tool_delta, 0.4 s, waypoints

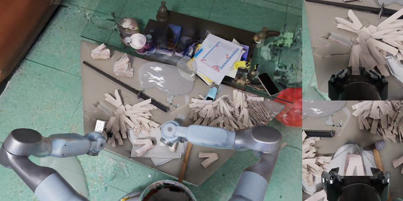R 121 1273 383, 10 97 24, 87 4 -50, 92. L -240 1355 438, 4 87 48, 97 7 -22, 22. Camera 1409, 0 91 42, 100 0 0

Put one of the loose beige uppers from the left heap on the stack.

R500500500500500500501 L488486466500500500483
